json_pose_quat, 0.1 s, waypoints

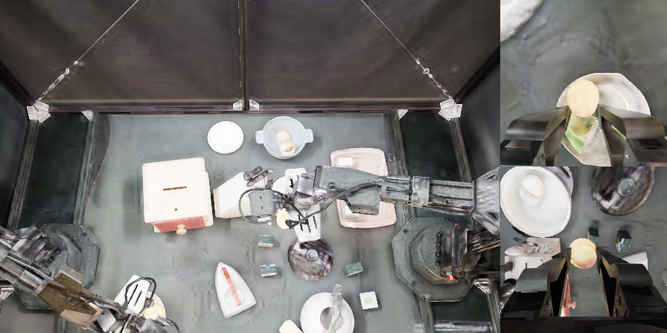R 72 -101 152, -2 19 -98, -99 -14 -1, 26. L -115 227 46, 1 -31 -95, -89 44 -15, 27. Camera -169 1 1036, 38 -1 -92, -2 -100 1
{"right": {"position": [0.072, -0.101, 0.152], "rotation": [0.064, -0.751, 0.654, 0.068], "gripper": 0.026}, "left": {"position": [-0.115, 0.227, 0.046], "rotation": [0.078, 0.512, -0.844, 0.137], "gripper": 0.027}}

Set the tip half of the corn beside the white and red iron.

{"right": {"position": [0.079, -0.116, 0.154], "rotation": [0.035, -0.634, 0.768, 0.087], "gripper": 0.000}, "left": {"position": [-0.120, 0.222, 0.075], "rotation": [0.064, 0.511, -0.847, 0.129], "gripper": 0.000}}
